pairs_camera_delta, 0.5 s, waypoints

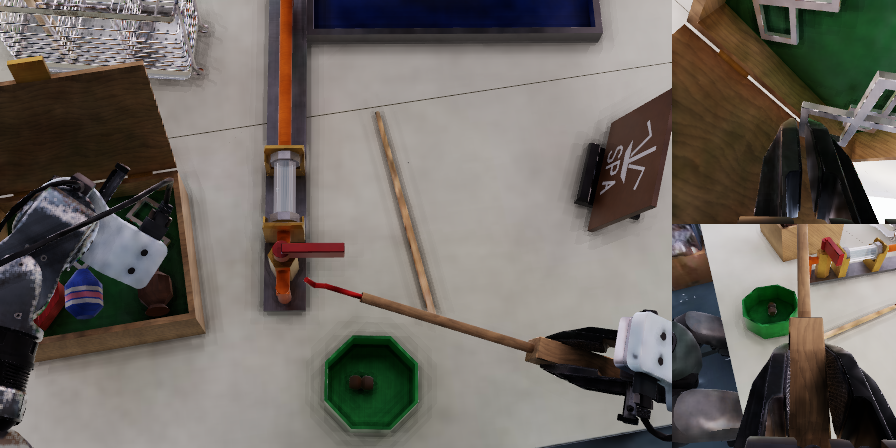R 194 116 803, -89 -8 45, 24 -92 31, 20. L -242 -19 878, -12 -14 98, -58 82 5, 5. Camera 930, 0 -32 -95

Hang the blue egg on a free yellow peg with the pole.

R: position x=+0 y=+0 z=+0 grip=-20 | L: position x=+63 y=+2 z=-61 rotation rx=+22.4 ry=+25.2 rz=+15.0 grip=-5
